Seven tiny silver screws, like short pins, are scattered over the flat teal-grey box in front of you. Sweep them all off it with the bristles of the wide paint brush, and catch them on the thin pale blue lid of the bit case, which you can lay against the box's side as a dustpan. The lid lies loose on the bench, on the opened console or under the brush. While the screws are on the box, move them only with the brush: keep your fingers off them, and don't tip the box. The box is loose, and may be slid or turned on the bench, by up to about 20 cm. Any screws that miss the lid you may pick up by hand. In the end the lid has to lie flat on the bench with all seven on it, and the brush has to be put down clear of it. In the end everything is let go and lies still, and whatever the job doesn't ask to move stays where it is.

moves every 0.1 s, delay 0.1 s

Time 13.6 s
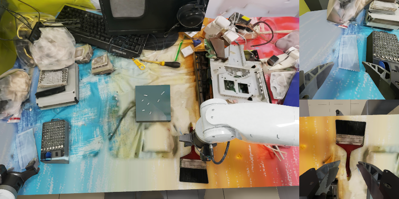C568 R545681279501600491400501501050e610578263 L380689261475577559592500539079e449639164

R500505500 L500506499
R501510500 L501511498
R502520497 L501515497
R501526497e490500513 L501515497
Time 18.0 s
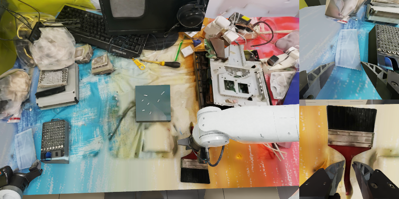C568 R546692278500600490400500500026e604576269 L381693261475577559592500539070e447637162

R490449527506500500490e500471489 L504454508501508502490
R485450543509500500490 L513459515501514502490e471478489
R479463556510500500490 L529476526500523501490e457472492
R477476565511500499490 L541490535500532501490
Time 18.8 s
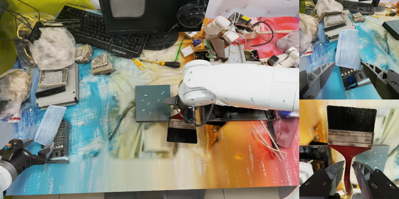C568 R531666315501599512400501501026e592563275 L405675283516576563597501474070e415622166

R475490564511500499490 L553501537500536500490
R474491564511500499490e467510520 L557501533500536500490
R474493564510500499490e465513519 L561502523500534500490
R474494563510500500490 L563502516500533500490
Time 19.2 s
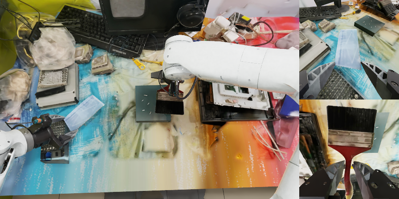C568 R520662342502596527400502501026e578566283 L428676298546576546570501429070e393615189

R475494562510500500490 L565504503499530500490
R476494560509501499490 L550504497500522501490
R485497534505501499490 L536503493499515501490e500505526
R489503522504500500490 L545502489500516501490e511543514
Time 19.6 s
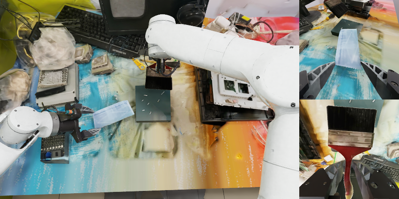C568 R511659365502592539400502502026e563571288 L450677300559577525539500408070e385604213

R490507526505500500490e473507504 L565498487501519498490
R492513518503500499490e475506503 L568497485501520497490
R499516508 L564498485501519498490
R501511503 L547510489501514499490
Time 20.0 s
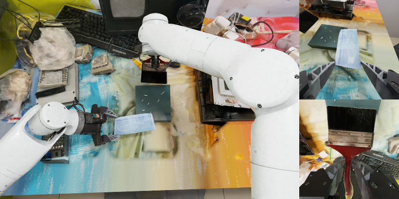C568 R507664373502590544400502501026e554574289 L476679293563577507511500401070e391623221

R500504501 L533520492500510498490
Re493493498 L516523495499505499490
Re491491498 L507519498
R502497503 L501510500
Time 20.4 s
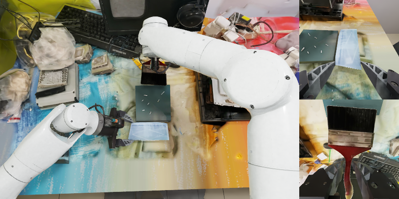C568 R507666372502590543400501502026e553575289 L484686292564577502502500400070e396630226

R501497503 L501503498
R499498501 Le503504497
Le503504498
L502498500
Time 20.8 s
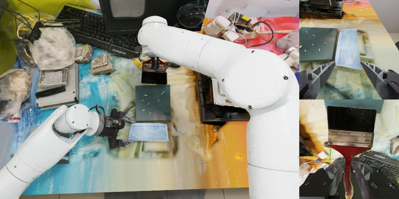C568 R507665373503590544400502502026e552574289 L484688291564577502502500400070e397631226

L502499500
hold
hold
hold
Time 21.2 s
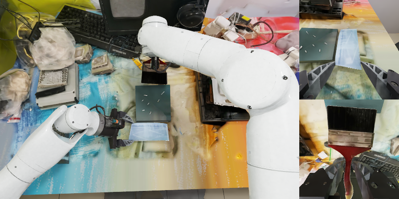C568 R507665373503590544400502502026e552574289 L485688291565576502502500400070e397632226

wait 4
L500506500
L501513501
L501519502
L501521503
L500515505
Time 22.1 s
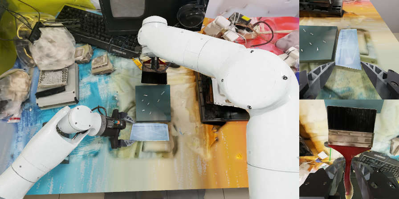C568 R507665373503590544400502502026e551574289 L485694292565576502502501400070e399634226

L500508508
L500503510
L499501509
L499500505
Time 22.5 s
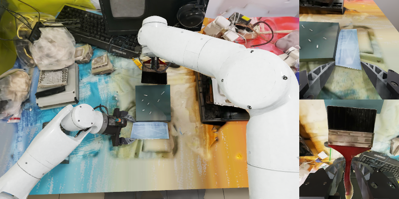C568 R507665373503590544400502502026e551574289 L485696295565576501502500400070e400636228

L499500503
L500501501501499501514
L500501501501499501509
L500501500500500500508
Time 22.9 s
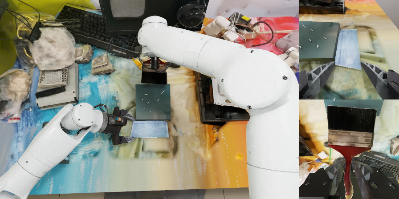C568 R507665373503590544400502502026e551574289 L485696296564577502503501400074e401636228

hold
hold
hold
hold
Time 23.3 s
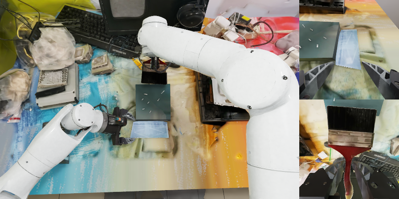C568 R507665373503590544400502502026e551574289 L485696296564577502503501400078e401636228

L500493500
L500486500
L499475501
L498467502
L499472503
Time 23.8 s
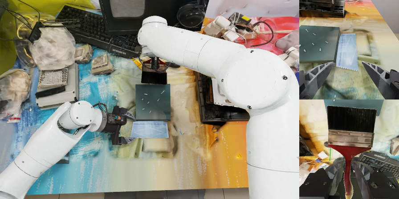C568 R507665373503590544400502502026e551574289 L485689295564576501503500400078e399634229

L499480502
L499490500
L498496501e502503499
Le502504498
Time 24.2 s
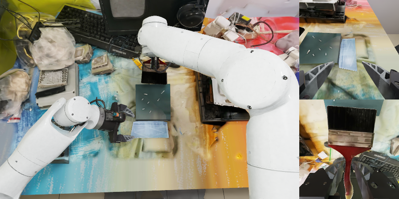C568 R507665373503590544400502502026e551574289 L485682296564577502502501400078e398632229

hold
hold
hold
R501508501 L500493500
R501515502500501500490 L500487500
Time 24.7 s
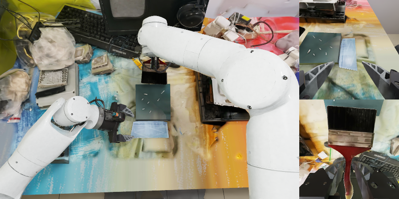C568 R507665373503590544400502502026e551574289 L485682296564577502503500400078e398633229

R502521501 L496473501
R501521501 L491463502
R500516494e493500500 L474459503
R500510489e495492498 L459461502
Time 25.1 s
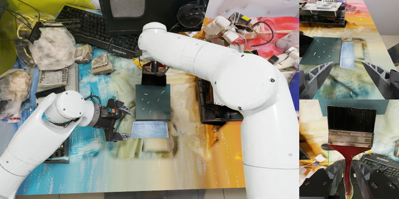C568 R507672373503590544400502503026e550577290 L482670295565576501502499400078e396629229

R499506478 L455472503
R498504470 L458480502
R497504465 L469489501
R497503466 L479493502
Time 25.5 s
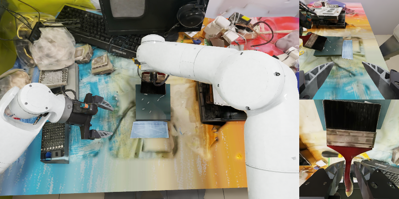C568 R506675364503590544400502503026e550573289 L467659295565576502502501400078e389618224

R497503466499500501490 L490497500e494483498
R497503466e502484495 L495499501e495485500
R497503466e499485495 L497501500
R497503467
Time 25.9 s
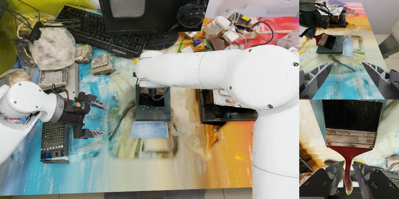C568 R505676350502590544400501503026e553567287 L463658295565576502502501400078e387612222

R496504466
R496504465
R496499466
R496495467 Le498493501
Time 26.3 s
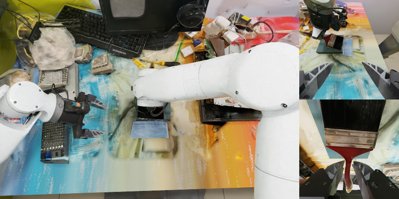C568 R504677336503590544400502503026e553563286 L463658295564576502503501400078e386612222

R499483475 Le498492501
R502475481499500501490
R514482480496500501490
R525495473493500501490
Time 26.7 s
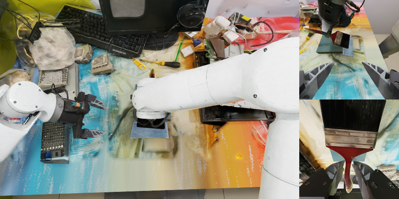C568 R505671325502591541400501502026e558556282 L463658295564577502503501400078e386610223

R538504463491501501490
R545506456489500501490
R549507453488500501490e551497484
R549507453488501501490e552500481
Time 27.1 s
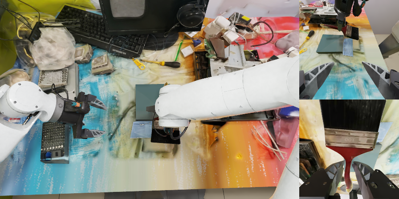C568 R520673310501596529400501502026e571553278 L463658295564577502503501400078e386610223

R545512454488501501490 Le498494501
R542514458489501501490 Le498493501
R530526471492501501490
R518536483495501501490
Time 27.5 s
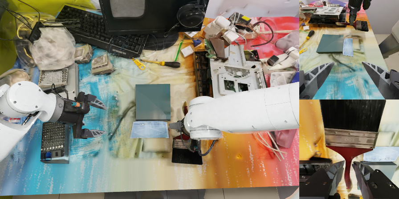C568 R539680293500599513400500502026e587555273 L463658295564577502503501400078e385608223

R509533489497501500490
R504525494
R500513498
R501505498e503507502
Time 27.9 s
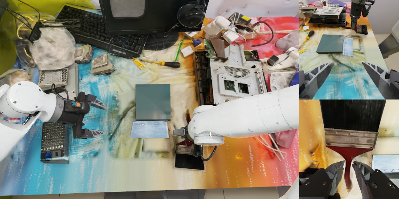C568 R541690290500599511400500503026e587561276 L463658295564577502503501400078e385608223

Re504504499
hold
hold
hold
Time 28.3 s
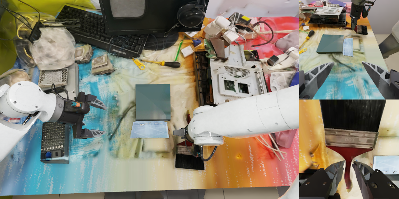C568 R541690290500599511400500503026e588562277 L463658295564577502503501400078e385608223

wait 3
R499507500
R499514499
R500515498
R500514498
R501508499
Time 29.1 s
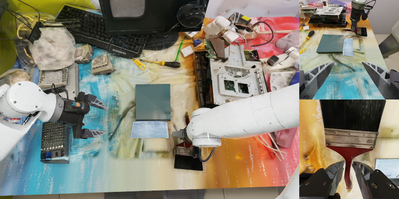C568 R541695290500599511400500503026e587566279 L463658295564577502503501400078e385608223

R501503499
hold
hold
R500501501499500499530
R500500501499500499530
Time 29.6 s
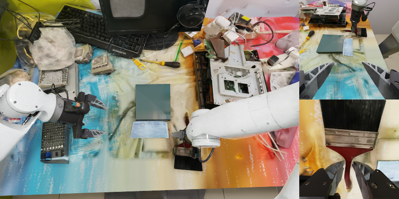C568 R541696290501600510400500503030e586567280 L463658295564577502503501400078e385608223

R499500500500500500524
R500500500500500500505
hold
hold
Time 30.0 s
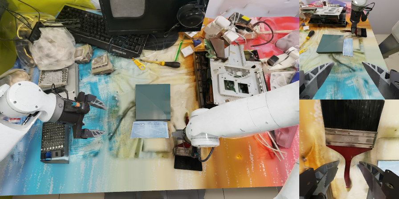C568 R541696290501599510400500503054e586567280 L463658295564577502503501400078e385608223

hold
R500494500
R500488500
R500475501500500500524
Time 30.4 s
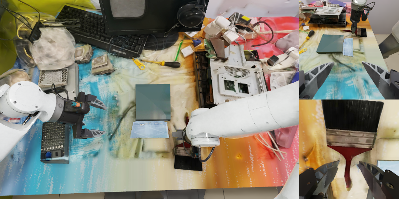C568 R541694289501600509400501503054e587564278 L463658295564577502503501400078e385608223

R500465501500500500524
R499461502501500501513
R499461502
R499470503
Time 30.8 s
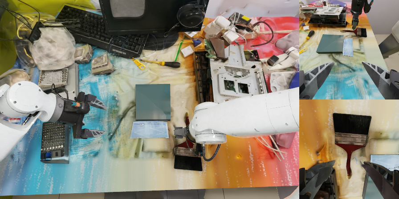C568 R542682289501600508400501503077e590557273 L463658295564577502503501400078e385608223

R498479503
R499490501
R499497501e504502498
Re504504500
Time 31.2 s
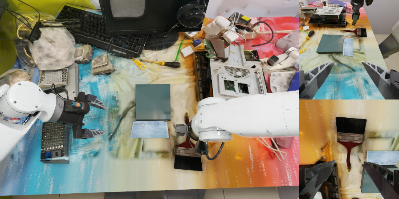C568 R542675289501600509400501503077e592552268 L463658295564577502503501400078e385608223

hold
hold
hold
hold
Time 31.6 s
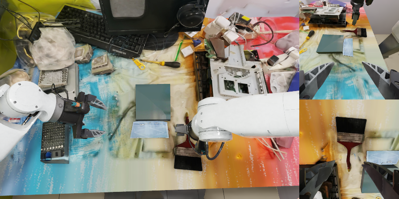C568 R541675289501600509400500503077e593553268 L463658295564577502503501400078e385608223

hold
hold
hold
hold
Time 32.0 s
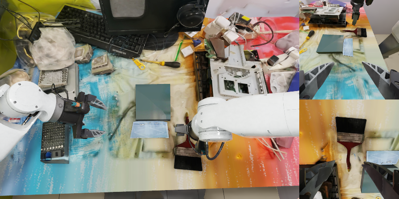C568 R541675289501600509400500503077e593553268 L463658295564577502503501400078e385608223

hold
hold
hold
hold
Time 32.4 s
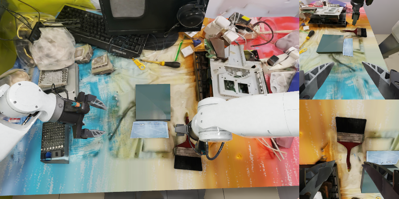C568 R541675289501600509400500503077e593553268 L463658295564577502503501400078e385608223

hold
hold
hold
hold
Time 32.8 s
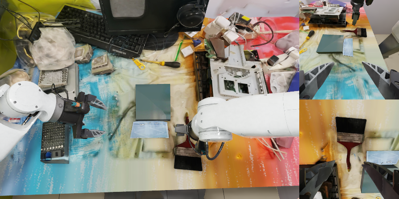C568 R541675289501600509400500503077e593553268 L463658295564577502503501400078e385608223

done
